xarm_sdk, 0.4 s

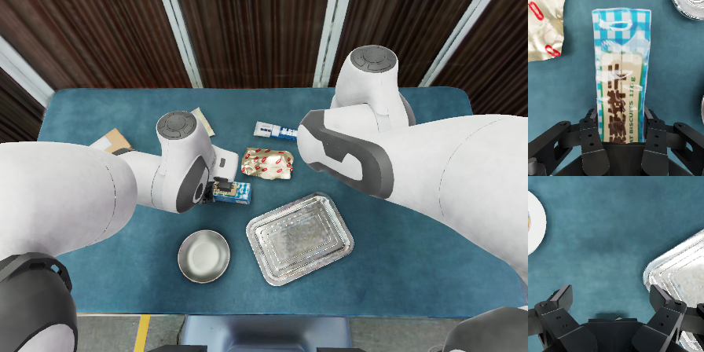R 548 -190 133, 0 -2 -100, -99 15 0, 85. L 484 132 43, 0 -2 -100, -99 13 0, 43. Camera 195 -28 834, 38 2 -92, 2 -100 -2
right.set_servo_cartesian([547.6, -189.7, 133.0, -179.8, -1.4, -98.9])
right.set_gripper_position(849)
left.set_servo_cartesian([483.7, 132.4, 43.0, -180.0, -0.9, -97.6])
left.set_gripper_position(434)

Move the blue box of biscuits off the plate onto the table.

right.set_servo_cartesian([525.8, -229.7, 140.5, -180.1, 0.0, -98.4])
right.set_gripper_position(850)
left.set_servo_cartesian([489.9, 137.3, 28.1, -180.1, -0.1, -97.8])
